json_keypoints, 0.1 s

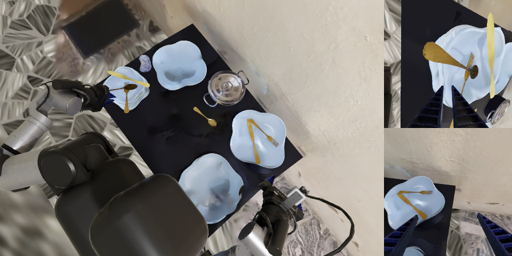R 433 -217 218, 80 14 -59, 14 -99 -4, 103. L 134 515 95, 47 13 -87, 85 20 49, 16. Camera 164 -13 1098, 15 19 -97, 78 -62 0
{"right": {"points": [337.6, -233.6, 288.5, 424.6, -156.2, 220.3, 442.1, -278.3, 215.8]}, "left": {"points": [77.5, 500.0, 199.9, 149.4, 519.1, 104.0, 118.8, 511.9, 86.4]}}

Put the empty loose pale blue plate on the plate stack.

{"left": {"points": [74.2, 499.4, 226.8, 145.6, 518.6, 130.6, 114.6, 511.3, 113.0]}}
